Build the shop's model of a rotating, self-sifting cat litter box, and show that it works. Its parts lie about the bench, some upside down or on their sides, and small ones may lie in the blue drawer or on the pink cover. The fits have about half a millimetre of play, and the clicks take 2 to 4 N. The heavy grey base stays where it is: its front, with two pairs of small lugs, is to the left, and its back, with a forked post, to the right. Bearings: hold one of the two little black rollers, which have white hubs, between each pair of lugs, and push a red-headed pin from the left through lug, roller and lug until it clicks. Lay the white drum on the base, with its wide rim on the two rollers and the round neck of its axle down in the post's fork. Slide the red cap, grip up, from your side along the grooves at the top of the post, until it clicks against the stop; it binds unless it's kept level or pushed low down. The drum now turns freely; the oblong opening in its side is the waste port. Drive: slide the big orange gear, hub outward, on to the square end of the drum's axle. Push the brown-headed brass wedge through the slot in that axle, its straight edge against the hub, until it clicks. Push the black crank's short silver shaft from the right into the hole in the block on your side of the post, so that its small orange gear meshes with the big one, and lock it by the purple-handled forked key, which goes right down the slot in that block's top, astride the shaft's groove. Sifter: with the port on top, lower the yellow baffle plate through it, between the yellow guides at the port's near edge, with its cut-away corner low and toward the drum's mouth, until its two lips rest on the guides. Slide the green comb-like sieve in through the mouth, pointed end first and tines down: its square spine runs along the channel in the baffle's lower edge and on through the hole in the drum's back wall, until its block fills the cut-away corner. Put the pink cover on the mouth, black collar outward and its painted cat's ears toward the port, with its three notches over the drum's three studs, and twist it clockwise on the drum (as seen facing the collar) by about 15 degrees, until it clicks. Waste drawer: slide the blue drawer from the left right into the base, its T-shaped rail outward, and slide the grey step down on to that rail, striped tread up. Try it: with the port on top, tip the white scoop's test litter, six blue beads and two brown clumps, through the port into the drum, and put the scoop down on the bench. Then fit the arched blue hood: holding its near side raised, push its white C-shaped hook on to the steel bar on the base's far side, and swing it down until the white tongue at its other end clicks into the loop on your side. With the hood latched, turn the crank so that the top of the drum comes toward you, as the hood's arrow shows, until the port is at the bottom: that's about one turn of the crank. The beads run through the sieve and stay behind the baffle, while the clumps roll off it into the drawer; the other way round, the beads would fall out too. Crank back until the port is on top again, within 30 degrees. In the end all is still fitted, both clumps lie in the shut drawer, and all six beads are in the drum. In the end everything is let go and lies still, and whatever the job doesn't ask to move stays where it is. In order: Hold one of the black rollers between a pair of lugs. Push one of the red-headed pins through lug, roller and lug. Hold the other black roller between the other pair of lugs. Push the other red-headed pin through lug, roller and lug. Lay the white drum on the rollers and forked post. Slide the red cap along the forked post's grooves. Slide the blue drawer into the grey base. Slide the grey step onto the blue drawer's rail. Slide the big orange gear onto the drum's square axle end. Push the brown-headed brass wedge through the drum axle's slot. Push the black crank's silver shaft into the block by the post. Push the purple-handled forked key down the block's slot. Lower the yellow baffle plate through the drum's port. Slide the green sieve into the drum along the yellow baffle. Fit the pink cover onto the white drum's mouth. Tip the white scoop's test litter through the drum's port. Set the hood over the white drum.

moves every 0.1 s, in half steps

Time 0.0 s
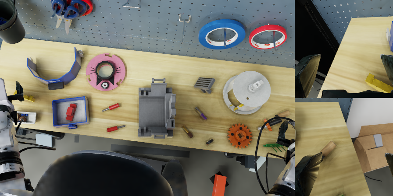C577 R612683274543558569590479462082e559633217 L397677304461547580591535523082e434635231

R469504495490486502500 L527500490494514499500
R438508492482474503500 L553500479488528500500
R389514488469452507500 L598500468479548497500
R356518489461440510500 L628498463475562496500
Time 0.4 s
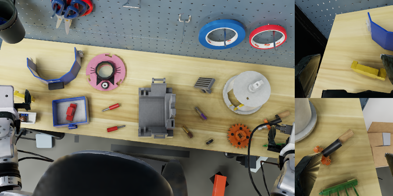C577 R600684271528568568596478483082e559633211 L407678299478555581593536502082e433634224

R337518484455432511464 L643496458471570495460
R337516484455432511464 L645496456471572497460
R336520478453432510478 L642504453471572497466
R337524470451432510500 L640514449469570497486
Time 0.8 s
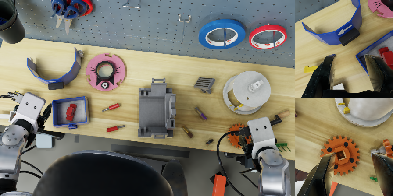C577 R571687269497585552594485530046e561630207 L433678291514568572585529456037e429630216

R355524467455440509500 L637526445469570497495
R375520468461448508500 L634534442469568499500
R412518472470464505500 L632542440469568499500
R440514477478476502500 L630544440469568499500
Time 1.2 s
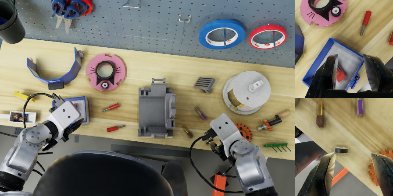C577 R551689265480593530581498558046e563629212 L457683282542578547558517421034e427629221

R471508484486488500500 L612542443469562499500
R488504490494496501500 L594542444472554501500
R497502494 L564534455478538502500
L543524467484524503500
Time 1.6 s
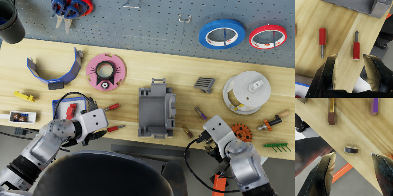C577 R549690263479594525579501561046e563630214 L473688275553582521532504405034e429632229

L521514480492512501500
L509508490
L503504495
hold
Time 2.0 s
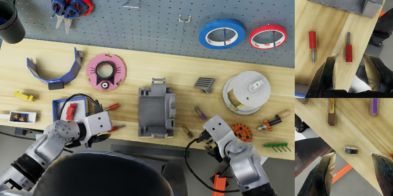C577 R549690264479594526579501561046e563630214 L475689273553583517528502404034e430633230

hold
hold
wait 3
R498510500500508500500 L500514502
R494520503500518500500 L499526504
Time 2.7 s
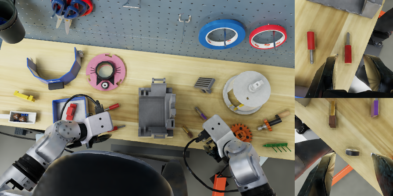C577 R548690264479594527581502559046e562630213 L476691273553583517528502404034e430633230

R500526502498518498500 L501536504
R508526499498512498500 L501534504
R508522501 L502528502
R502514502 L500518502
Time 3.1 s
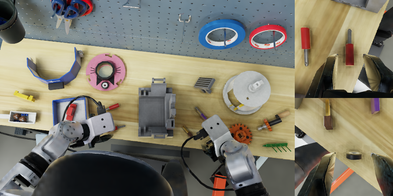C577 R548694264481594528585502553046e559633214 L476696273553583517528501404034e433635231

R502514500 L500512502
R502516500 L500510502
R502518498 L502512502
R500516498 L502510502
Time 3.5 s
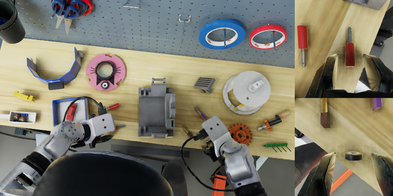C577 R548697264481594528585502553046e559633214 L476698273553583517528501404034e433635231

R500514500 L500506502
R500514498
R500510500
R500506500
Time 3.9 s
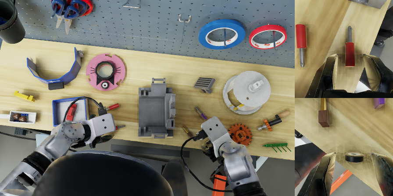C577 R548698264481594528585502553046e558634214 L476699273553583517528501404034e434635232

R500504500500500498460 L500500502500502500466
R498502500500500498460 L500500502500502500466
R500502500500500498469 L500500500500500500481
R500502498500500500477 L498500500500500500489
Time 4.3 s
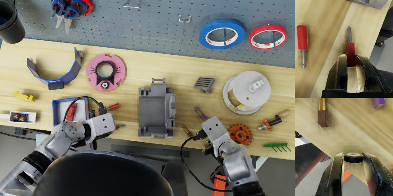C577 R548699264481594528585501553023e558634214 L476699273553583517528502404012e434635232

R498502498500500500477 L500500500500500500489
R500502500500500500477 L500500500500500500489
R500502498
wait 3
R500486498 L500488500
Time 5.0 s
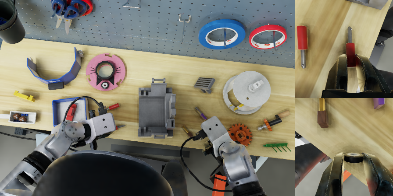C577 R548698264482594528585501553023e558634214 L476698273553583517528502404011e434635232

R500472500 L500476500
R495436509506490497490 L506458521501506496490
R493408519509482494490 L509448543501514492490
R482382529515468493490 L516450576500524488490
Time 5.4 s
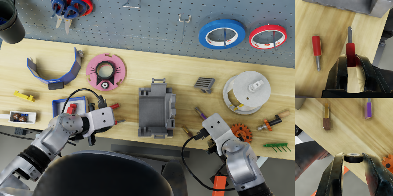C577 R549687266483594530580496559023e562630215 L477692279556582515521503402011e433634237

R476370538519460491490 L522456596499532482490
R463368545525450490490 L517470592497532484490
R453372546524448488490 L514480573495528485490
R427400548526440486490 L510488547496520488490
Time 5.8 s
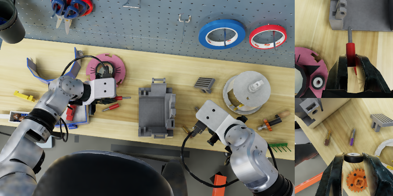C577 R542664276479590539558479579023e568622224 L481686295564577504502503400011e439631253

R407424554528436483490 L503492532496512490490
R391454554527434481490 L506498513497506494490
R388472557527434479490 L515502508
R384508549523442482490 L519502505
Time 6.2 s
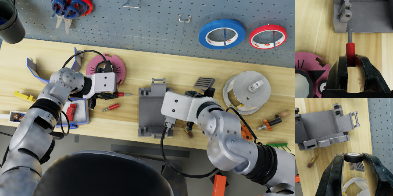C577 R521653288469584545519459589023e565618241 L482686297566575499498500400011e444629259

R390536546521450482490 L519502507
R406576535514470488490 L513498508
R423600527509486492490 L510496509
R442602519506498497490 L506494509
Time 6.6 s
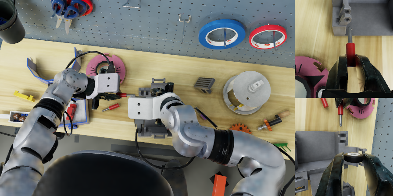C577 R503668292465583544499453588023e554624250 L484687297567575499498500400011e445630259

R455590522506500497490 L506494509
R471560521506502497490 L506492509
R481540517506502499490 L506492509
R490520516 L503494506
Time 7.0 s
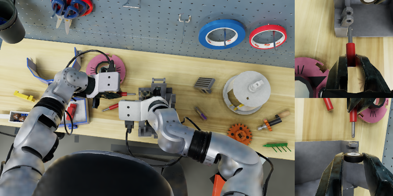C577 R498680293467583545499452588023e547630249 L484686298567574499498501400011e446629260

R497512517 L503496504
R497508519
R497508519
R496502515
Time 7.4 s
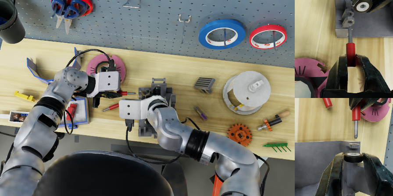C577 R499683295467583545499452588023e546631249 L484686298567574499498501400011e446629260

R496496511
R495492509
R495492509
R495492509
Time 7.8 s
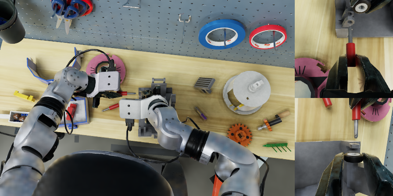C577 R499683295467583545499452588023e545631249 L484686298567574499498501400011e446629260

R495492507
R495492507
R497494507
R499496504
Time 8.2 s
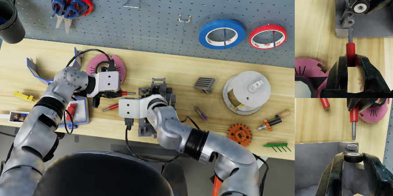C577 R498682296467582546500451587023e545631249 L484686298567574499498501400011e446629260

R500498502
R500498502
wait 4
R498502500
R498504500500498500490
R498506500
R498506498
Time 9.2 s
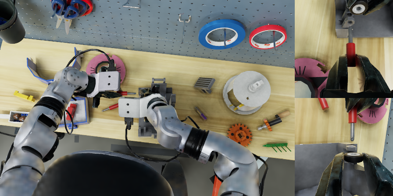C577 R498682296466582546499451587023e545631249 L484686298567574499498501400011e446629260

R500508500
R498508500
R498512500
R498512502
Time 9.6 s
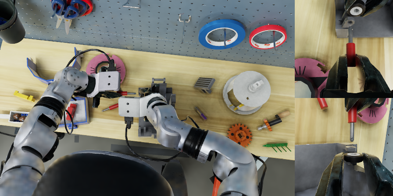C577 R498683297466582547499450587023e544631249 L484686298567574499498501400011e446629260

R499516504
R501518504
R500514502
R500514502
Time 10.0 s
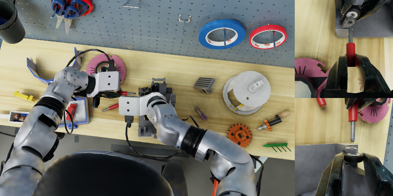C577 R498685298466582547499450587023e543631249 L484686298567574499498501400012e446629260

R501516504
R500514502
R500508500
R500504498
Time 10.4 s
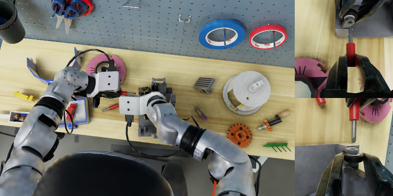C577 R498687299466582547499450587023e542632249 L484686298567574499498501400012e446629260

R500504498
hold
hold
hold
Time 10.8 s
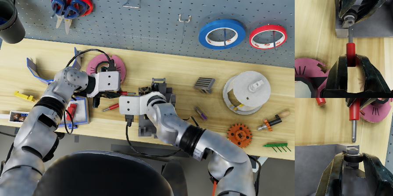C577 R498687299466582547499450587023e542632249 L484686298567574499498501400012e446629260

hold
hold
R499502496
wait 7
L506502499500498498490
L512502498
L510502498
L510502496
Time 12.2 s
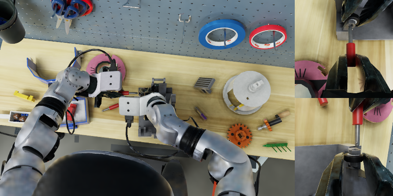C577 R498687298466582546499450587023e542632249 L486686298567574500499501400012e446629260

L510502496
L512502496
L511504494
L515502495500500498490
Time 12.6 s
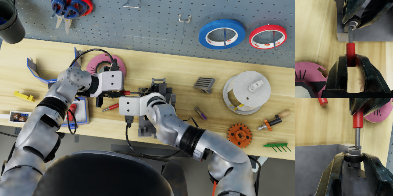C577 R498687298466582546499450587023e542632249 L487686298567574500499501400012e447630260

L519500495
L520500497
L520498499
L516498497
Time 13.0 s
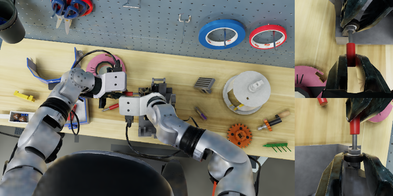C577 R498687298466582547499450587023e542632249 L489687298567574500500501400012e447630259

L512496498
L510496498
L510496498
L510498498
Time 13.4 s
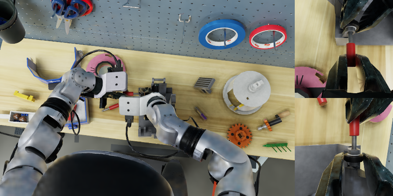C577 R498687298466582547499450587023e542632249 L489687298566575500500501400012e448630259

L510498498
L508498499
L508498499
R500500500498498500514 L506498499
R500500500498498500508 L506498499
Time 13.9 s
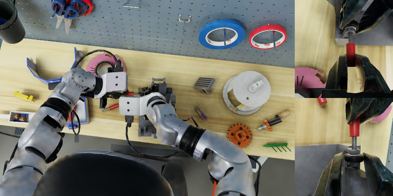C577 R497687298466582546499451587028e542632249 L490687298567574501499501400012e448630259

R498500500498500500505 L504498499
R503500504
R505500505
R503498504
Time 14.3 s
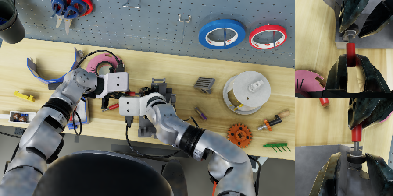C577 R497688298466582545499451587031e542632249 L490687298567574501500502400012e448630259

hold
hold
R501486494
R500474488
R496444464
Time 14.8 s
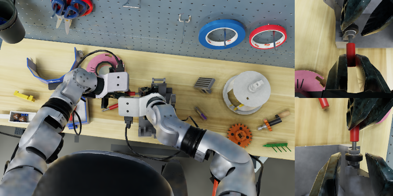C577 R497684297466582546499451587031e544631249 L490686298567574501499502400011e448630259

R499426445502500500500
R506402424495498505500
R514394411483496509500
R555398424458494519500
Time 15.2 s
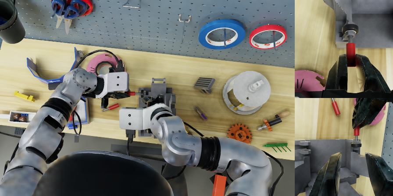C577 R501669285463584539499458591031e552627248 L490686298567574501499502400011e448630259

R584408442438492530500
R589450486434490533500
R564480518441488538500
R546504535460492529500
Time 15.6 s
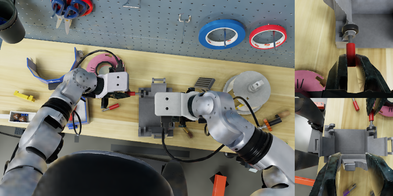C577 R515662282448585506500493600031e565618243 L490686298568574501499502400011e448630259

R542510532475498518500
R523512515487498510500
R511514506495500505500
R506516501
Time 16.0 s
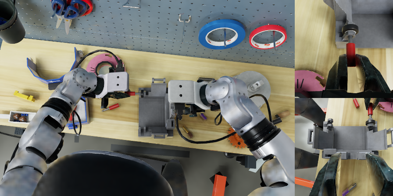C577 R519664285443582498499501600031e564618244 L490686298568574501499502400011e448630259

R506520499498502498500
R506522497
R506522499
R506514499
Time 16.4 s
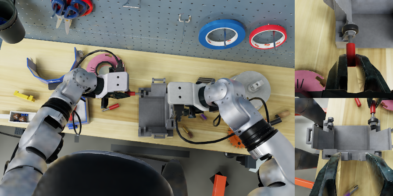C577 R518667285443582498498501600031e564619244 L490686298568574501499502400011e448630259

R506510499
R508510497
R508510497
R508510497496502499500
